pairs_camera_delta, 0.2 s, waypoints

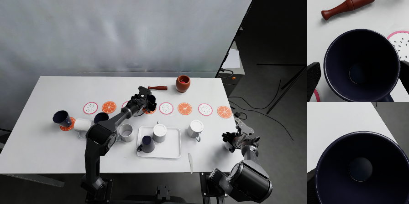R 454 224 905, 22 19 96, 85 45 -28, 83. L -35 -4 1026, 33 -11 94, 87 41 -26, 99. Camera 952, 0 -55 -84

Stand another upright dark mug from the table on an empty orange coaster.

R: position x=+10 y=-69 z=-14 rotation rx=+2.3 ry=+1.0 rz=-0.5 grip=-41 | L: position x=-20 y=+36 z=-72 rotation rx=-0.5 ry=-0.2 rz=-0.2 grip=+1
